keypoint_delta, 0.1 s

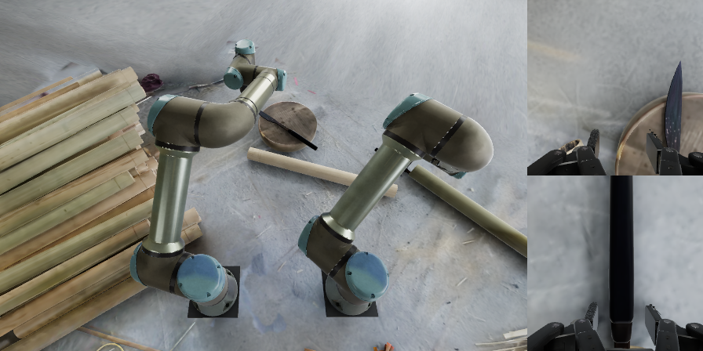R 638 1093 724, 0 100 0, 75 0 66, 53. L -85 913 952, 0 100 0, 68 0 73, 52. Camera 1107, -2 84 54, 100 2 0

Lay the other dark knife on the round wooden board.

R500499501531499526469499471 L481497501502499505496499498
